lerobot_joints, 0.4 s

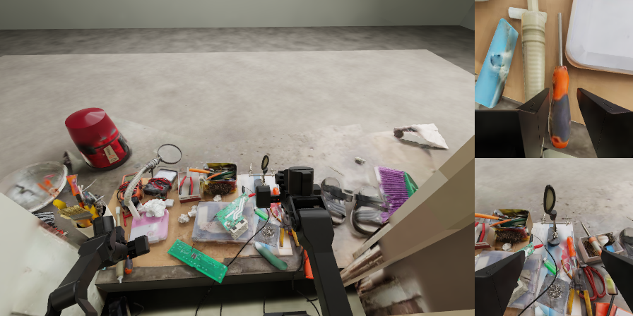R joints 1 69 75 -44 -1 1, 350 -226 297, 80 2 -61, 1 -100 -2, 86. L joints 21 82 43 -33 1 3, 267 332 37, 29 10 -95, 31 -95 -1, 30. Camera -47 -62 858, 70 -4 -72, -5 -100 0
{"right_j1.pos": 0.7, "right_j2.pos": 68.7, "right_j3.pos": 75.0, "right_j4.pos": -43.7, "right_j5.pos": -0.6, "right_j6.pos": 0.6, "right_grip.pos": 100, "left_j1.pos": 21.5, "left_j2.pos": 82.2, "left_j3.pos": 43.5, "left_j4.pos": -33.5, "left_j5.pos": 0.7, "left_j6.pos": 3.0, "left_grip.pos": 35}

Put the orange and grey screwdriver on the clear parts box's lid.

{"right_j1.pos": 0.7, "right_j2.pos": 68.7, "right_j3.pos": 75.0, "right_j4.pos": -43.7, "right_j5.pos": -0.6, "right_j6.pos": 0.6, "right_grip.pos": 100, "left_j1.pos": 21.7, "left_j2.pos": 83.2, "left_j3.pos": 42.4, "left_j4.pos": -31.4, "left_j5.pos": 1.1, "left_j6.pos": 3.3, "left_grip.pos": 34}
